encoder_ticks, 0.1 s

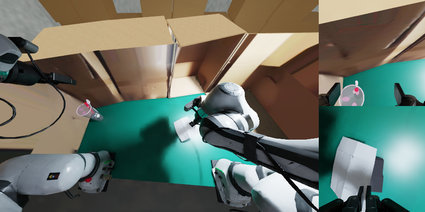R joints 23 -22 17 -165 14 142 -11, 265 -202 123, -3 2 -100, 61 -79 -3, 8. L joints 3 -64 8 -160 3 123 6, 347 460 392, 48 -1 -88, 0 -100 1, 89. Camera 84 3 708, 45 5 -89, 6 -100 -2
2306,1795,2237,169,2204,3660,1924,8,2076,1319,2134,231,2086,3451,2111,89

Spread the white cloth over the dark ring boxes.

2256,1835,2224,134,2160,3744,1892,0,2076,1319,2134,231,2086,3451,2111,90
